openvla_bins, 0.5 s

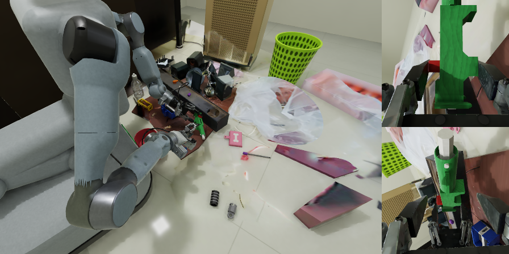R 24 13 984, 53 -23 82, -48 72 51, 68. L 44 -46 1075, 82 57 -2, -48 72 51, 57. Camera 893, 0 -68 -74

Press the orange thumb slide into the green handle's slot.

139 124 146 130 129 130 172 128 128 128 128 128 128 43
